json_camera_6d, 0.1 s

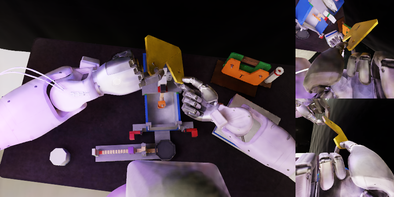R 101 -60 799, -65 -60 -46, 70 -23 -68, 5, tips -51 -88 190, -45 -97 190, -28 -77 100, -9 -79 93, 10 -87 83. L 11 -72 713, 59 -36 72, 69 -25 -68, 22, tips -48 80 195, -47 110 195, -23 75 103, -3 77 97, 16 85 87. Camera 1045, 0 -29 -96
{"right": {"position": [0.101, -0.060, 0.799], "rotation": [-0.297, 0.766, -0.570, 0.697, -0.234, -0.677], "gripper": 0.005, "thumb": [-0.051, -0.088, 0.190], "index": [-0.045, -0.097, 0.190], "middle": [-0.028, -0.077, 0.100], "ring": [-0.009, -0.079, 0.093], "little": [0.010, -0.087, 0.083]}, "left": {"position": [0.011, -0.072, 0.713], "rotation": [-0.430, -0.897, -0.100, 0.686, -0.252, -0.683], "gripper": 0.022, "thumb": [-0.048, 0.080, 0.195], "index": [-0.047, 0.110, 0.195], "middle": [-0.023, 0.075, 0.103], "ring": [-0.003, 0.077, 0.097], "little": [0.016, 0.085, 0.087]}}

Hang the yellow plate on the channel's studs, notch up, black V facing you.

{"right": {"position": [0.101, -0.060, 0.799], "rotation": [-0.297, 0.766, -0.570, 0.698, -0.233, -0.677], "gripper": 0.000, "thumb": [-0.051, -0.088, 0.190], "index": [-0.045, -0.097, 0.190], "middle": [-0.028, -0.077, 0.100], "ring": [-0.009, -0.079, 0.093], "little": [0.009, -0.087, 0.083]}, "left": {"position": [0.011, -0.072, 0.713], "rotation": [-0.429, -0.898, -0.101, 0.685, -0.250, -0.684], "gripper": 0.000, "thumb": [-0.043, 0.088, 0.191], "index": [-0.044, 0.101, 0.190], "middle": [-0.023, 0.075, 0.103], "ring": [-0.003, 0.077, 0.097], "little": [0.016, 0.085, 0.087]}}
